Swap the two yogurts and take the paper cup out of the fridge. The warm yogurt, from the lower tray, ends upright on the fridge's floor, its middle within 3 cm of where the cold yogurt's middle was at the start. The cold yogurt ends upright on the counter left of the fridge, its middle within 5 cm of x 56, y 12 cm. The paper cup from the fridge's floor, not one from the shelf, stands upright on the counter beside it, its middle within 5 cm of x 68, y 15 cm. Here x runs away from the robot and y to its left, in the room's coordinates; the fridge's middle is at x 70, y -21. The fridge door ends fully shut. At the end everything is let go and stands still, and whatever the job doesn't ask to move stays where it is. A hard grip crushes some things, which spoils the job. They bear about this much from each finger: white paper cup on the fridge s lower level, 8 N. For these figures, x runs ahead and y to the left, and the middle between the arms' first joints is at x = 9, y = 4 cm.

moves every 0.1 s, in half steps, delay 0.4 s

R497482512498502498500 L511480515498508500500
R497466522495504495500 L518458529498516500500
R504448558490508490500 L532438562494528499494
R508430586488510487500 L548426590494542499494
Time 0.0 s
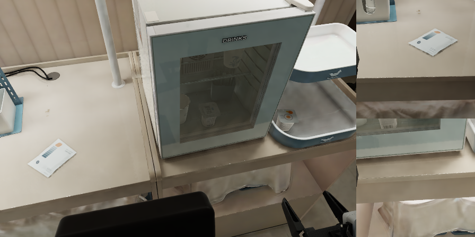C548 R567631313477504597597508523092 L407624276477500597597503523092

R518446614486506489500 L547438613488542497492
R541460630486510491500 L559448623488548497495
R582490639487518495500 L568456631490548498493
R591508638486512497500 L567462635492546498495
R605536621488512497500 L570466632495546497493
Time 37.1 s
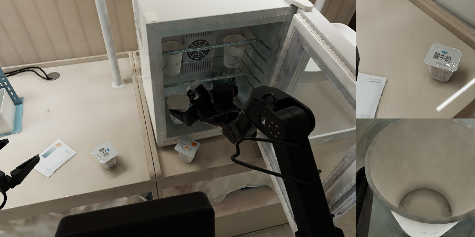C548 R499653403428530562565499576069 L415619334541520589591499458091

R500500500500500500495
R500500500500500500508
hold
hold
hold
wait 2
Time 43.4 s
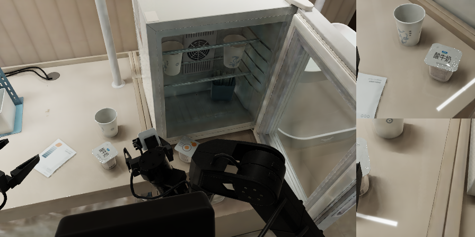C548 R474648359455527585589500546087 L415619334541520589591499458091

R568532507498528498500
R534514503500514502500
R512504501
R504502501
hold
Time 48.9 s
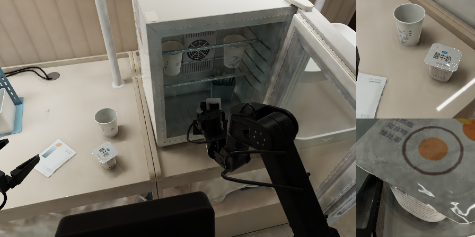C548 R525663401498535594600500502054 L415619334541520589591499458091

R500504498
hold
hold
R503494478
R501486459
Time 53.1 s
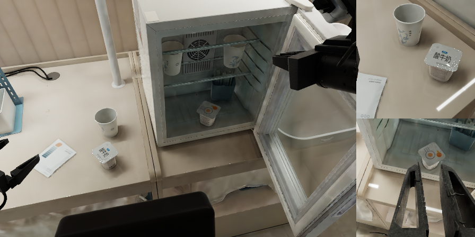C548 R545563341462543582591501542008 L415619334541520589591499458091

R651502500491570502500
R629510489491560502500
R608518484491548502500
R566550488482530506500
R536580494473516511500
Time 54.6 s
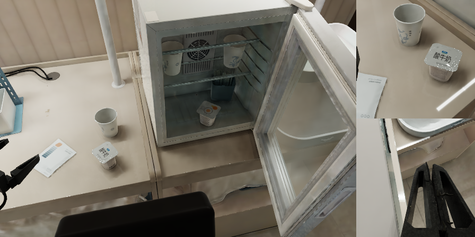C548 R583576338509567574599500488000 L415619334541520589591499458091

R385534502520448504500
R380546507520448504500
R376552516521454509500
R374552524520458511500
R374554532520464511500
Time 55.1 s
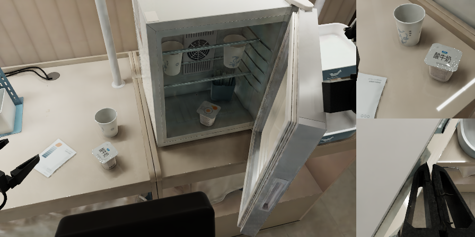C548 R559578336478559578596501526000 L415619334541520589591499458091

R379552539518470510500
R384554553516478512500
R390552564517484514500
R404550575514492511500
R418548578510496508500
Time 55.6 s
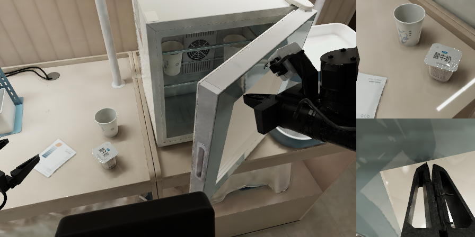C548 R529587342447540575581500558000 L415619334541520589591499458091

R434536578509500508500
R447530574507502506500
R468520554
R484508537
R494498527502504502500
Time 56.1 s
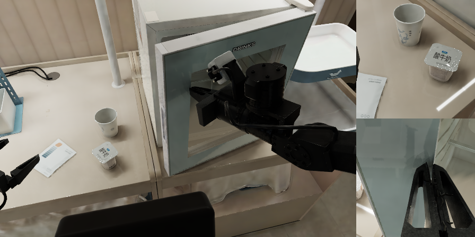C548 R506596358436523574576500565000 L415619334541520589591499458091

R494496525
R497502516
R500502510
R501498504
R501498504
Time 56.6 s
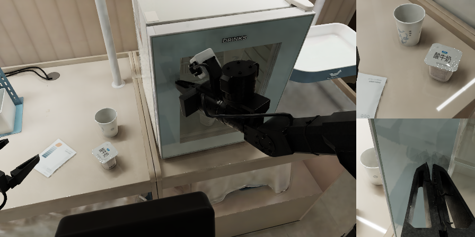C548 R499600368437520575576500565000 L415619334541520589591499458091

R501500504
R501500504
R501500504
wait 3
R517500479500500500514
R536500459500500500507
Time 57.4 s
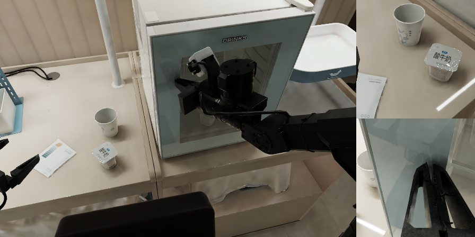C548 R499600369437520575577500564000 L415619334541520589591499458091

R564498420500500500540
R584496397502500500540
R573498407502500500540
R555502428500500500540
R529508461498500498539
R512508484498498498524
R501504494498498500508
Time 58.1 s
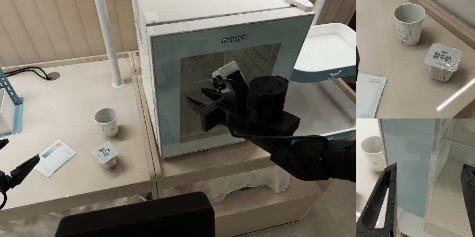C548 R511599355437519576577500564046 L415619334541520589591499458091

R501504496
R501504496
R501504496
hold
hold
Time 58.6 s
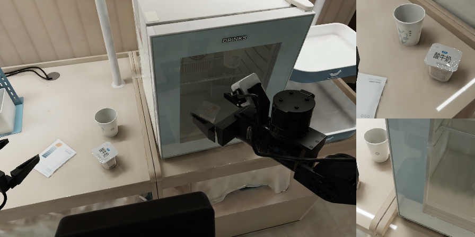C548 R516599349437519575577500564091 L415619334541520589591499458091

hold
hold
hold
hold
hold
hold
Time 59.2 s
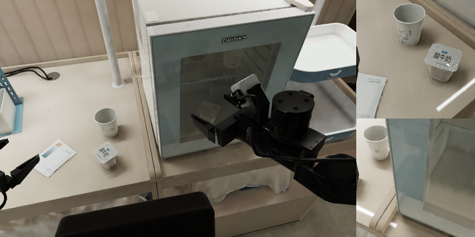C548 R516600349437520575577500564091 L415619334541520589591499458091

hold
hold
hold
hold
hold
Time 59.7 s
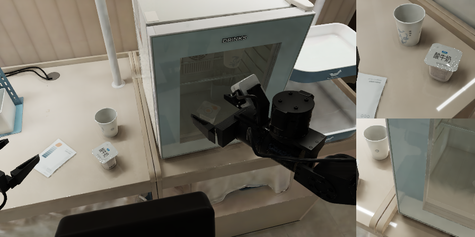C548 R516600349437520575577500564091 L415619334541520589591499458091

done
